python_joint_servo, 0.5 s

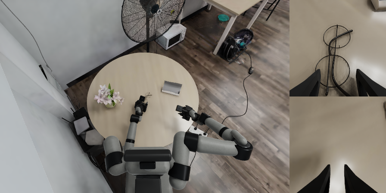R joints -10 101 -31 -131 30 4 -23, 386 -252 101, 40 48 -78, 90 -35 25, 19. L joints 19 0 -17 -116 -20 39 -18, 522 28 20, 78 -36 -50, -42 -91 0, 49. Camera -82 -3 1201, 49 2 -87, 0 -100 -2
right.servo_j([-0.177, 1.765, -0.547, -2.292, 0.529, 0.074, -0.401])
right.gripper.move(0.019)
left.servo_j([0.337, 0.002, -0.292, -2.029, -0.345, 0.675, -0.320])
left.gripper.move(0.049)

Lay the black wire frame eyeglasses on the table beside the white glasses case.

right.gripper.move(0.020)
left.servo_j([0.317, 0.021, -0.304, -2.108, -0.345, 0.770, -0.344])
left.gripper.move(0.067)
